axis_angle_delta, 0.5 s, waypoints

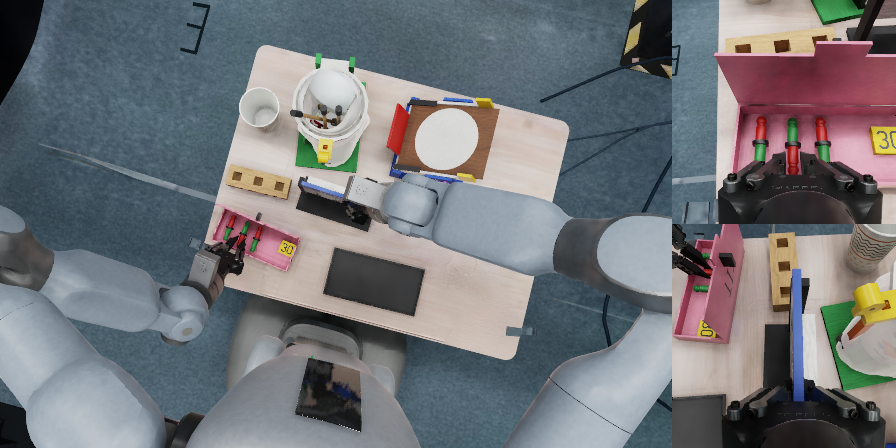R 374 42 121, 3 37 -93, 100 -5 1, 8. L 227 260 18, 50 -6 -87, -13 -99 0, 16. Camera 273 36 1138, 4 1 -100, 26 -97 0

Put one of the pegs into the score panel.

right gripper: 0.0
left position: -0.1 0.0 1.7; rotation: -0.57 0.10 0.81 0.4; gripper: 0.0
